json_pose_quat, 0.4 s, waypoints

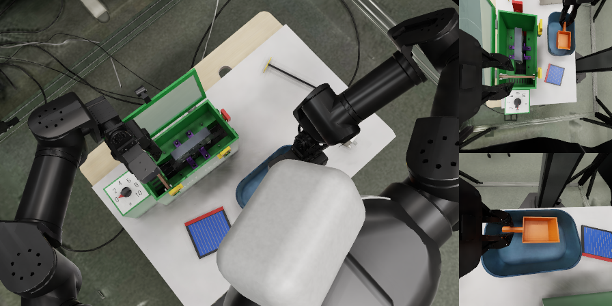R 125 -213 39, -25 19 -95, 96 -7 -27, 18. L 412 85 204, -25 1 -97, 5 100 0, 32. Camera 153 42 1222, 14 -12 -98, -66 -75 0
{"right": {"position": [0.125, -0.213, 0.039], "rotation": [0.158, -0.730, -0.664, 0.027], "gripper": 0.018}, "left": {"position": [0.412, 0.085, 0.204], "rotation": [0.127, -0.027, -0.992, -0.004], "gripper": 0.032}}

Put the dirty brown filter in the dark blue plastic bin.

{"right": {"position": [0.170, -0.245, 0.181], "rotation": [0.161, -0.727, -0.667, 0.018], "gripper": 0.001}, "left": {"position": [0.412, 0.085, 0.205], "rotation": [0.127, -0.027, -0.991, -0.004]}}
